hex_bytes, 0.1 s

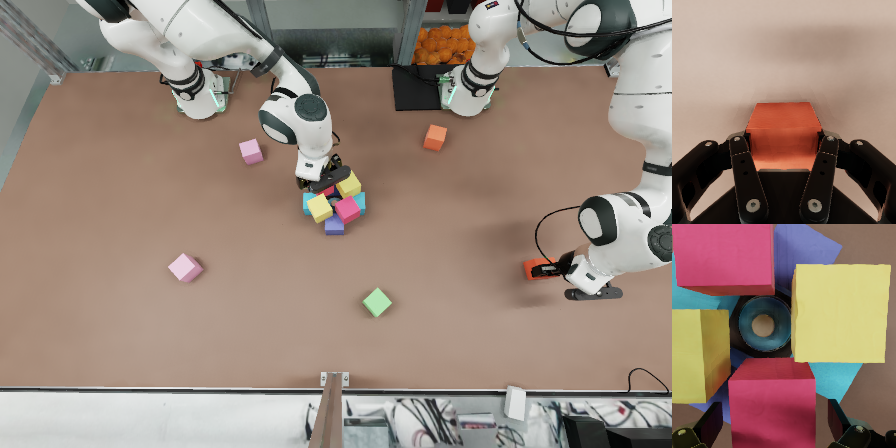R -65 843 439, 0 100 0, -87 0 -49, 88. L 629 899 149, -1 100 0, -100 -1 -5, 57. Camera 935, -2 94 33, 100 2 0

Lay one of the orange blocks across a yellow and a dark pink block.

800800800800800800012800800800800800800D10
